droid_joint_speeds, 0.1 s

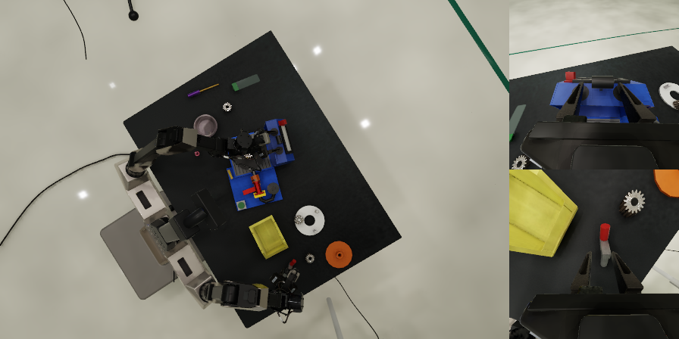R joints -44 81 -46 12 45 -54, 299 -432 70, 44 21 -87, 44 -90 0, 38. L joints -36 104 -94 -18 19 8, 555 84 232, 90 -27 -35, -29 -96 -1, 66. Camera 382 -31 1459, 3 5 -100, 85 -52 0

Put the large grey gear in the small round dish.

[0.43, -0.59, 0.66, -0.91, -0.25, 0.90, 0.62, -0.04, -0.32, 0.84, -0.73, -0.05, 0.07, 0.33]
